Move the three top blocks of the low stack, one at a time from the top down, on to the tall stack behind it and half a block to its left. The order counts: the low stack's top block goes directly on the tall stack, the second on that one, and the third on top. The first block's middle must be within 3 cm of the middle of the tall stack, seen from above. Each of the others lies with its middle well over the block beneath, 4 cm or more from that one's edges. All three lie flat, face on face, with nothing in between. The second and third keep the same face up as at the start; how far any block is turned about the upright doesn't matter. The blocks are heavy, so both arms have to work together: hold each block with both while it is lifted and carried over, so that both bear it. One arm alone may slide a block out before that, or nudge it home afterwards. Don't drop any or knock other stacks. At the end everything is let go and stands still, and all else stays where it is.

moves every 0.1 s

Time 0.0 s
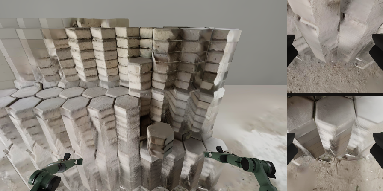C528 R611691407503568573600500496077e610646268 L385699401500566576600499500076e381648259 E500528

L503499500500502502500e500500499
R500503497 L511498497501506507500e501500496
R499503497 L524494496502511513500e502500493
R499502499 L537490494503516519500e502500491
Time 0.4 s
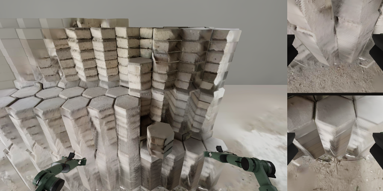C528 R611691407503568573600500496077e610646268 L394696400501563578598514487076e382648258 E500528

R500502499 L551485491505521524500e503500489
R500502498 L564480486507525527500e504500486
R499502499 L577474481510527528500e505499484
L587469474513528528500e506499483
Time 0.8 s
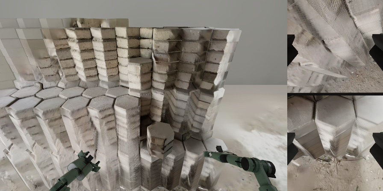C528 R611691407503568573600500496077e610646268 L425685393509553584572555458076e383648252 E500528

L596464465515529528500e506499482
L601458456517529527500e508499482
L601453447519528524500e508498481
L596450440520526521500e508498481
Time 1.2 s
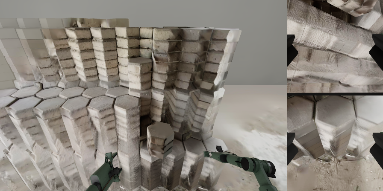C528 R611691407503568573600500496077e610646268 L468665372530535589524587458076e386647245 E500528

L588448435520523517500e508498482
L578450434519520513500e508498483
L564453439518517511500e507498485
L549460447515513507500e506498488
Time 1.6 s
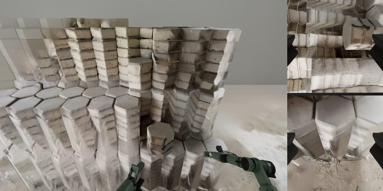C528 R611691407503568573600500496077e610646268 L500643344551517584497598482076e389646239 E500528

L533470460510508504500e505498490
L518483478506504503500e504499494
L505494493e501500497
hold
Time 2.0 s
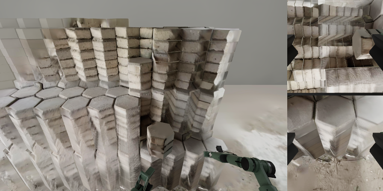C528 R611691407503568573600500496077e610646268 L507637335556512582494599490076e390646237 E500528

hold
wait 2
R502494505502499498500e502500501
R506479519507498493500e508498505
R509459535514496488500e517496510
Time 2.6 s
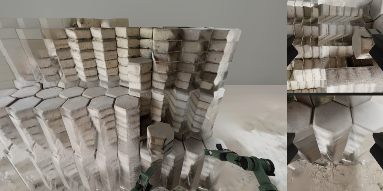C528 R613685412506563578600493498077e613645270 L507637335556512582494599490076e390646237 E500528

R508437547521493483500e524494514
R502421550525490479500e529491517
R490410547527487477500e532489519
R477406539529485477500e534486519
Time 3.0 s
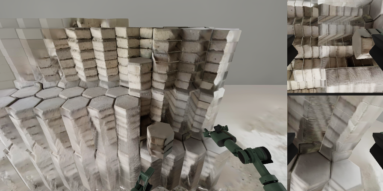C528 R611650432506527596592461505077e625641277 L507637335556512582494599490076e390646237 E500528

R466410526528483477500e535484518
R458421513526482477500e534483517
R454436502523482480500e530483514
R457454493518484483500e525485511
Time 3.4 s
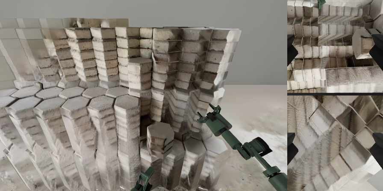C528 R592619437482492598572431507077e639635283 L507637335556512582494599490076e390646237 E500528

R467470491513488488500e520488508
R481484494507493493500e511493505
R493494497503497496500e504497501
hold
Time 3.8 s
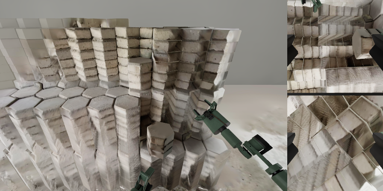C528 R585612435472485595565424507077e643632285 L507637335556512582494599490076e390646237 E500528

hold
hold
hold
R496498499501499498500e503498501
R484492493505494494500e509494503
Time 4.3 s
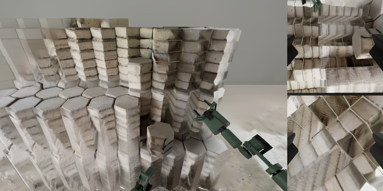C528 R583612434469484594563423507077e645631285 L507637335556512582494599490076e390646237 E500528

R469486484509488489500e516489505
R457487473512483484500e522484507
R451494461514478481500e527479508
R451506450514475480500e530475508
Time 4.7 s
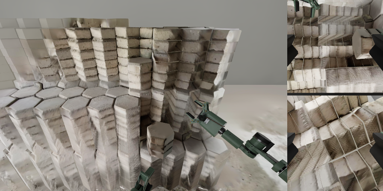C528 R563608420439480577539408506077e655623288 L507637335556512582494599490076e390646237 E500528

R458521441512473478500e531472507
R469534434509472478500e531470505
R483543432507474478500e529470503
R496546435504476480500e526472501
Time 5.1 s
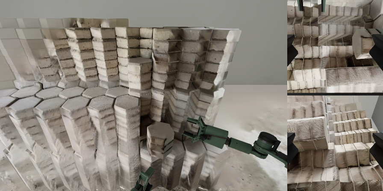C528 R551624391410498544505400504077e667611289 L507637335556512582494599490076e390646237 E500528

R507543443502480483500e521476500
R511534456501485488500e516482499
R509521475500492493500e509489499
R504506492500498497500e504496499
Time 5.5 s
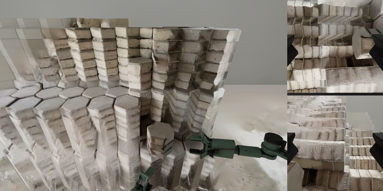C528 R554637375404512526488401503077e673604289 L507637335556512582494599490076e390646237 E500528

hold
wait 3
B505498501
B509497502
B514495502
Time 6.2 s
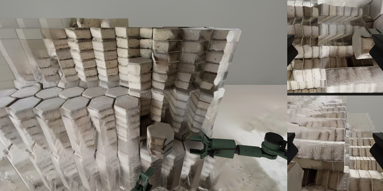C528 R554636375404512526488401502077e673604290 L507637335556512582494599490076e390646237 E500528

B517494502
B518493501
B519493502
B519493502
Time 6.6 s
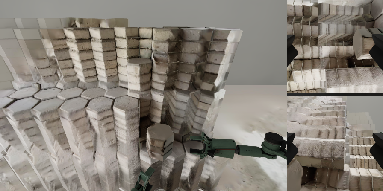C528 R561637373404512527488401502077e680604286 L514637333556512582493599490076e396646236 E500528

B519493502
B519493501
B519493501
B518492502
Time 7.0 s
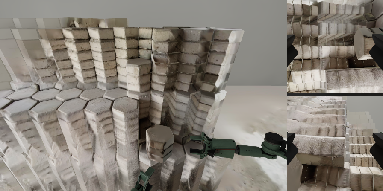C528 R558638375404512527488401502077e676606288 L511638335556512582493599490076e393647237 E500528

B518492502
B518492502
B519493502
B519493502
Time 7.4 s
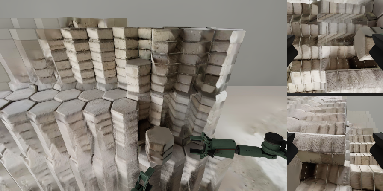C528 R555639374404512526488401502077e674607288 L508640334556512582493599490076e391649237 E500528

B519493502
B519493501
B519493502
B519493502
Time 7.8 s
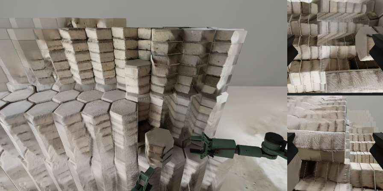C528 R557637378404512525488401502077e677605292 L511637337555512582494599490076e395646238 E500528

B519493502
B518493502
B518493502
B518492501
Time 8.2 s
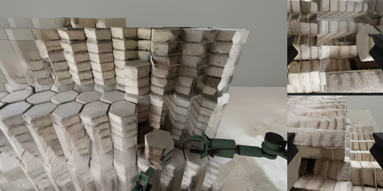C527 R558635378404512526488401502077e678603292 L511635338556512582494599490076e395644240 E500528

B519492501
B519492502
B519493502
B519493502
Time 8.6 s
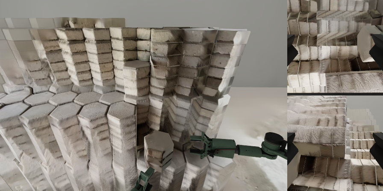C527 R557632375404512527488401502077e676600288 L510633335557512582493599490076e392642238 E500528

B519493502
B519493502
B519493501
B518493501
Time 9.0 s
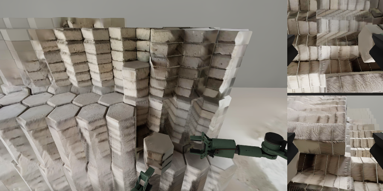C527 R557635375404512526488401502077e677603289 L510635335556512582494599490076e394644237 E500528

B518493502
B518492502
B519492502
B519492502
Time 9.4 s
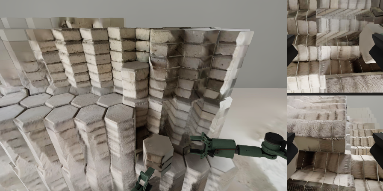C528 R557637375404512526488401502077e676605289 L510638336556512582493599490076e393647238 E500528

B519493502
B519493502
B519493502
B519493502
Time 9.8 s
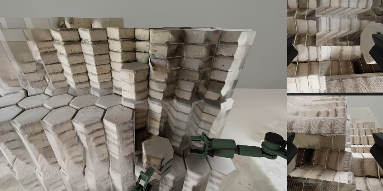C528 R558634372404512525488401502077e678602287 L511634332555512582494599490076e395643233 E500528

B519493501
B518493501
B518493502
B518492502
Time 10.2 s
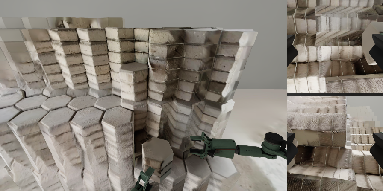C527 R558636377404512527488401502077e677604290 L511636338556512582493599490076e394645240 E500528

B519492502
B519492502
B519493502
B519493502
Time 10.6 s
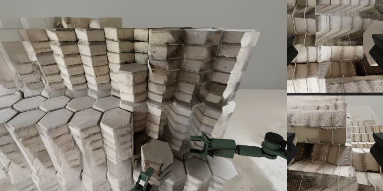C528 R556638379403512523488401502077e679606297 L511639337553512584494599490076e398648235 E500528

B519493501
B519493501
B519493502
B519493502
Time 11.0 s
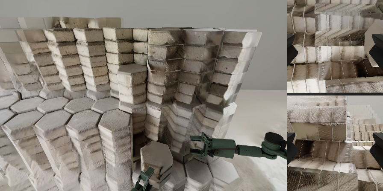C527 R557636375404512526488401502077e676604288 L510636335556512582493599490076e393645237 E500528

B518492502
B518492502
B518492502
B519493502
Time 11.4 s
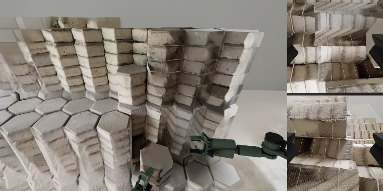C528 R552635378404512525488401502077e673602293 L506635338555512583494599490076e390644238 E500528

B519493501
B519493501
B519493502
B519493502
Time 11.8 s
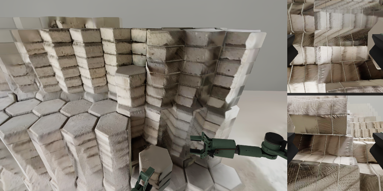C528 R557637380404512526488401502077e676604295 L510637340556512582494599490076e394646241 E500528

B519493502
B519493502
B518492502
B518492502
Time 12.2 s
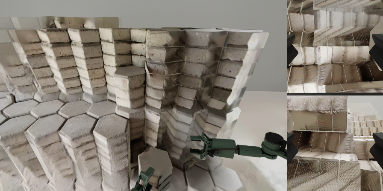C528 R556639373404512526488401502077e675606287 L509639334556512582493599490076e392648236 E500528

B518492502
B519493502
B514495501
B509496500
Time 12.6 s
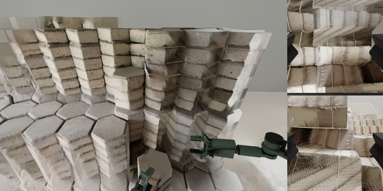C528 R558640374404512526488401502077e677608288 L511640334556512582494599490076e394649236 E500528

B505497500
hold
hold
hold
hold
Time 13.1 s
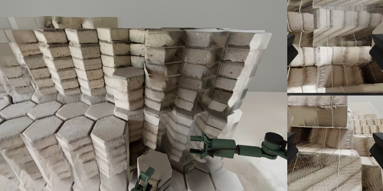C528 R557640374404512526488401502077e677608288 L511640334556512582494599490076e394649236 E500530

E480569
E480569
E493523
hold
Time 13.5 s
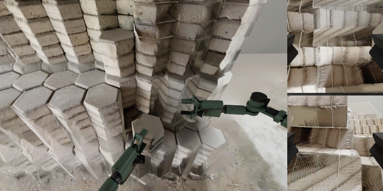C541 R549629380403512519488401501077e674598303 L505630337549512586494599490076e396639230 E496542

hold
R500507500e499508501 L500507500e500507500
R500514500e499515501 L500514500e500514500
R500518500e499518501 L500518500e500518500
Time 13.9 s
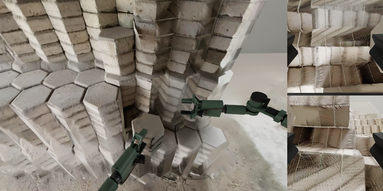C542 R547634382403512520488401501077e672602303 L503634339551512585494599490076e393643234 E496542

R500518500e499518501 L500518500e500518500
R500518500e499518501 L500517500e500518500
R500518500e499518501 L500517500e500517500
R499517500e499518501 L500518500e499517500
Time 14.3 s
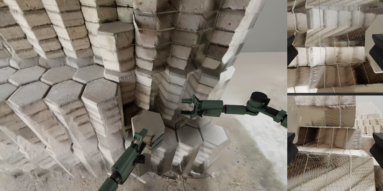C542 R546635379403512520488401501077e671604300 L502636336551512585494599490076e392645231 E496542

R499517499e500517501 L500518500e500518500
R500518499e500518501 L500517500e500518500
R500518500e499518501 L500517500e500518500
R500518500e499518501 L501518500e500517500
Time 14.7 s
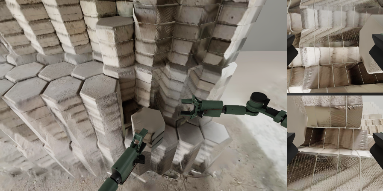C540 R547631379403512520488401502077e671599301 L503631336551512585494599490076e392640231 E496542

R500517500e499518501 L500518500e500517500
R500517500e499518501 L500517500e499518500
R500518500e499518501 L500517500e500518500
R500518500e499518501 L500518500e499518500
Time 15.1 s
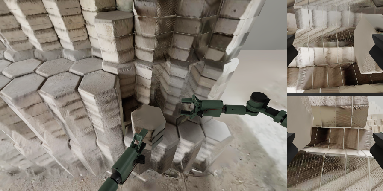C542 R547639376403512519488401501077e673607298 L504640332549512586494599490076e395649226 E496542

R500517500e499518501 L500518500e500518500
R500517500e499518501 L500517500e500518500
R500518500e499517501 L500517500e500517500
R500518500e499517501 L500518500e500517500
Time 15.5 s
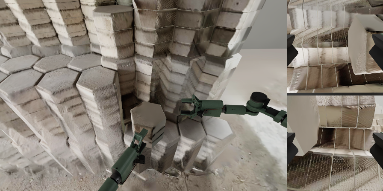C541 R551633376403512520488401502077e675601298 L507634334550512586494599490076e396643228 E496542

R500517500e500518501 L500518500e500518500
R500517500e500518501 L500518500e500518500
R500518500e499518501 L500517500e500518500
R500518499e499518501 L500517500e500517500
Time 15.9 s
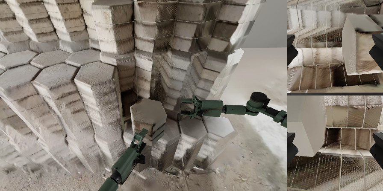C542 R546634379403512519488401502077e672601303 L502634336549512586494599490076e394643229 E496542

R500517499e499518501 L500518500e500517500
R500517500e499518501 L500518500e500518500
R500518500e499518501 L500517500e500518500
R500518500e499518501 L500517500e500518500
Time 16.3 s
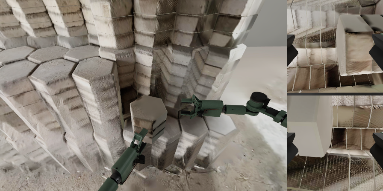C541 R545634380403512519488401502077e671601303 L501634337549512586494599490076e393643230 E496542

R500517500e499518501 L500518500e500517500
R499517500e499518501 L500518500e500517500
R499518500e499518501 L500517500e500518500
R500518500e500518501 L500517500e500518500
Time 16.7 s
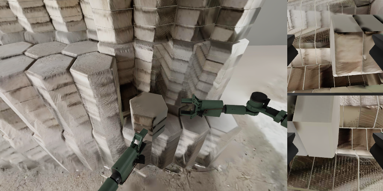C541 R546632379403512520488401502077e671599300 L502632335550512586494599490076e392641230 E496542

R501511500e500511501 L500512500e500512500
R500505500e500505501 L500506500e500505500
R500503500e499503501 L500503500e500503500
R500503500e500504501 L500503500e500504500
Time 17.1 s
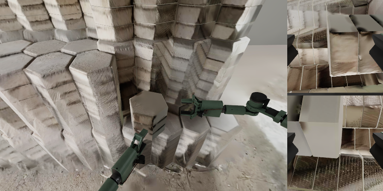C542 R550632378403512519488401502077e676600301 L507633334549512586494599490076e398641227 E496542

R500503500e500504501 L500503500e501505500
R500503500e501504501 L500502500e501506499
R500503500e500504501 L500503500e500505500
R500503500e500503501 L500503500e500504500
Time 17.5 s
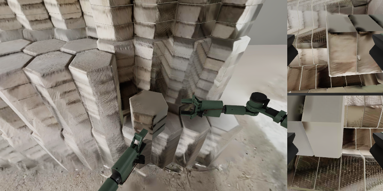C542 R550632378403512519488401502077e676600301 L507632334549512586494599490076e398641227 E496542

R500503499e500504501 L500503500e500505500
R500503499e501504501 L500503500e501506500
R499503500e500504501 L500504500e500504499
R499503500e499503501 L500503500e500504500
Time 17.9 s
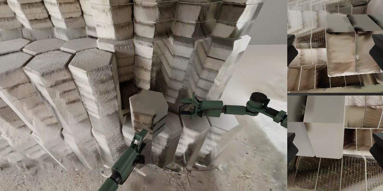C541 R549633379403512520488401502077e674601300 L505633336550512586494599490076e395642229 E496542

R500503500e500504501 L501502500e500505500
R500503500e501504501 L500502500e501506500
R500504500e500504501 L500504500e499504499
R500502500e500503501 L500503500e500504499
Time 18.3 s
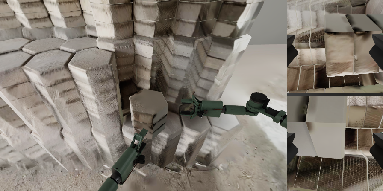C541 R549633379403512520488401502077e674601301 L505633336550512586494599490076e395642229 E496542

R500502500e500504501 L500503500e500505500
R500503500e501504501 L500503500e500506500
R500503499e500503501 L500502500e500503500
Re500501501 Le500502500
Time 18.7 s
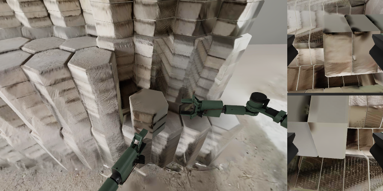C541 R551632378403512520488401502077e676600300 L507633335550512586494599490076e397641230 E496542

Re500501501 Le500501499
Re499501501 Le500501499
Re499501501 Le499502500
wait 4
B505497500
B509495500
B513493500
B516492500
B516491501
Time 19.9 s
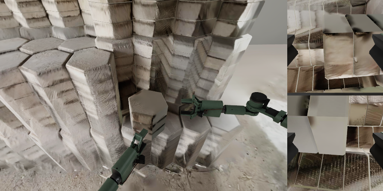C542 R545632378403512519488401502077e670600301 L501632335549512586494599490076e392641228 E496542

B517491500
B516491500
B516491500
B516491500
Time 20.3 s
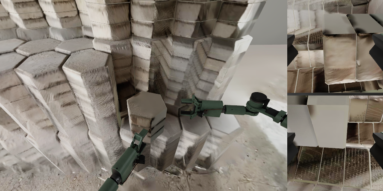C542 R548636378403512520488401502077e673604299 L504636335550512586494599490076e394645229 E496542

B512493500
B508496500
B505497500
hold
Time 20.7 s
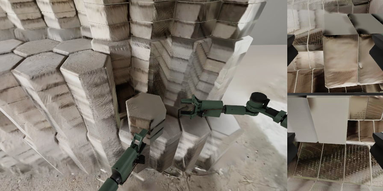C541 R547632380403512520488401502077e672600302 L503633336550512586494599490076e394641230 E496542

hold
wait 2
R495501504 L500502503
R491502508 L499503505
R489502509 L500503506e493503518
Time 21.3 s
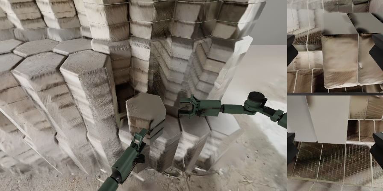C542 R542630383403512519488401501077e668598306 L501630339549512586494599490076e392639232 E496542

R489503509 L500503506e492504523
R489503508 L500502506
R489503508 L500502506
R490502508 L500502506
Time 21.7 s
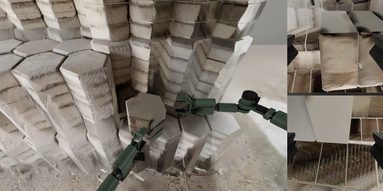C542 R538631387403512519488401501077e664600310 L501631341549512586494599490076e390640239 E496542

R492502506 L500502505e493502517
R493502505 L500502504e492502520
R493502506 L500502504
R493502506 L500502504
